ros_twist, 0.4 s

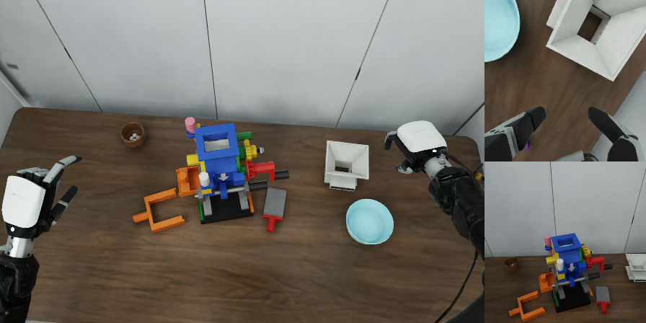R 571 -393 126, 10 0 -100, 90 42 9, 44, tips -7 124 182, -7 187 178, -16 123 108, -30 128 112, -51 130 118. L 406 320 247, 66 -46 -59, 54 -27 80, 68, tips 53 117 170, 49 205 164, 39 129 100, 54 131 101, 76 130 103. Camera 102 -56 1005, 44 4 -90, 8 -100 0

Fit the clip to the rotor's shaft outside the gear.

right_twist: {linear: {x: -0.011, y: -0.097, z: -0.051}, angular: {x: -0.40, y: -0.06, z: 0.00}}
right_gripper: {position: 0.052}
right_thumb: {thumb_x: 0.000, thumb_y: 0.000, thumb_z: 0.000}
right_index: {index_x: 0.000, index_y: 0.000, index_z: 0.000}
right_middle: {middle_x: 0.000, middle_y: 0.000, middle_z: 0.000}
right_ring: {ring_x: 0.000, ring_y: 0.000, ring_z: 0.000}
right_little: {little_x: 0.000, little_y: 0.000, little_z: 0.000}
left_twist: {linear: {x: 0.000, y: 0.000, z: 0.000}, angular: {x: 0.00, y: 0.00, z: 0.00}}
left_gripper: {position: 0.074}
left_thumb: {thumb_x: 0.000, thumb_y: 0.000, thumb_z: 0.000}
left_index: {index_x: 0.000, index_y: 0.000, index_z: 0.000}
left_middle: {middle_x: 0.000, middle_y: 0.000, middle_z: 0.000}
left_ring: {ring_x: 0.000, ring_y: 0.000, ring_z: 0.000}
left_little: {little_x: 0.000, little_y: 0.000, little_z: 0.000}
